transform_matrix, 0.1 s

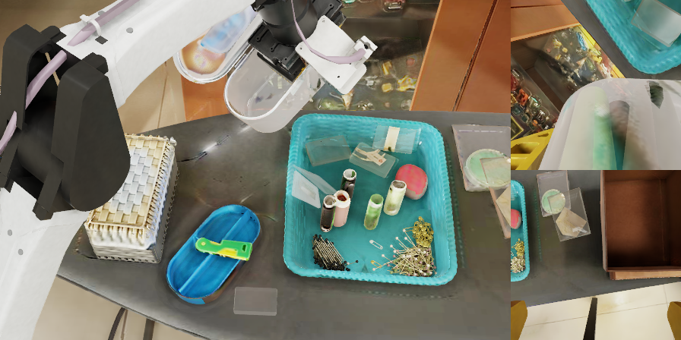R 275 -352 304, 47 1 -88, -1 -100 -1, 94. L 492 44 169, 45 -22 -87, -69 52 -49, 45. Camera -124 -1 709, 60 12 -79, 18 -98 0
right matrix: 0.880 -0.007 0.475 0.275 -0.011 -1.000 0.006 -0.352 0.475 -0.010 -0.880 0.304; gripper: 0.094
left matrix: -0.561 -0.693 0.452 0.492 -0.823 0.524 -0.217 0.044 -0.086 -0.494 -0.865 0.169; gripper: 0.045

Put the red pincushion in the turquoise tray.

right matrix: 0.880 -0.009 0.476 0.275 -0.013 -1.000 0.006 -0.352 0.476 -0.011 -0.880 0.305
left matrix: -0.542 -0.778 0.317 0.491 -0.839 0.525 -0.147 0.084 -0.052 -0.345 -0.937 0.118; gripper: 0.043
